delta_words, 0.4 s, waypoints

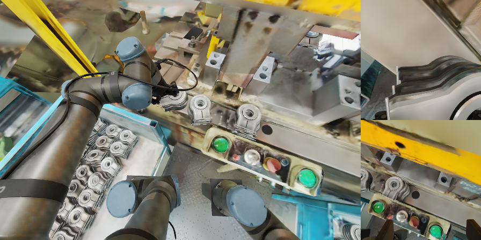R 453 42 65, 1 88 47, 100 0 -2, 87. L -67 546 351, 26 96 9, 91 -28 31, 69. Camera 1055, -2 91 41, 100 2 0

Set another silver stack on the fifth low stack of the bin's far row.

R open 1 L left 108 up 5 near 29 ccw 26 tipleft 1 close 40
